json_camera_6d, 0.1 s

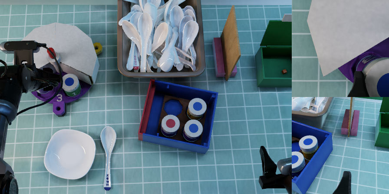R 292 114 853, -17 -66 74, 98 -19 6, 69. L -274 -46 1004, -1 -5 100, 100 -3 1, 47. Camera 1034, 0 -33 -94
{"right": {"position": [0.292, 0.114, 0.853], "rotation": [-0.101, -0.731, -0.675, 0.981, -0.187, 0.056], "gripper": 0.069}, "left": {"position": [-0.274, -0.046, 1.004], "rotation": [-0.034, -0.998, -0.049, 0.999, -0.035, 0.013], "gripper": 0.047}}

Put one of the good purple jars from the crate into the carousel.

{"right": {"position": [0.292, 0.114, 0.853], "rotation": [-0.102, -0.732, -0.674, 0.981, -0.188, 0.055], "gripper": 0.070}, "left": {"position": [-0.274, -0.035, 1.026], "rotation": [-0.037, -0.999, -0.037, 0.999, -0.037, 0.010], "gripper": 0.002}}
